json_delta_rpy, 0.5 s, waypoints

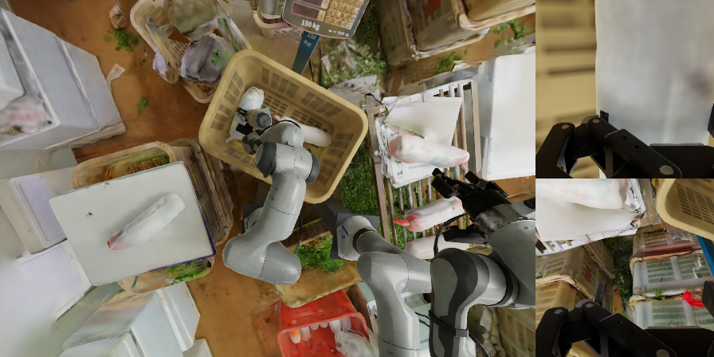R 344 -276 445, 46 -2 -89, 1 100 -2, 87. L 505 371 -275, 13 32 -94, 35 87 35, 82. Camera 391 242 1051, -18 -2 -98, 9 -100 0

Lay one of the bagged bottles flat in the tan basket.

{"left": {"position": {"x": 7.9, "y": 28.3, "z": -2.9}, "rotation": {"roll": 0.3, "pitch": 0.1, "yaw": 0.1}, "grip": 1.00}}
